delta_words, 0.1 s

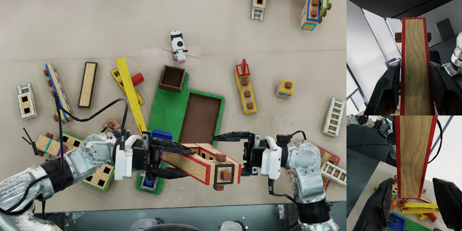R 80 703 150, -99 -12 -1, 4 -43 90, 50. L 22 626 116, 91 -36 -23, -6 41 -91, 31. Camera 928, 0 95 31, 100 0 0

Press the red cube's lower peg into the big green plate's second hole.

R left 15 down 1 away 1 tipnear 1 tipright 1 open 1 L right 0 tipaway 0 close 31
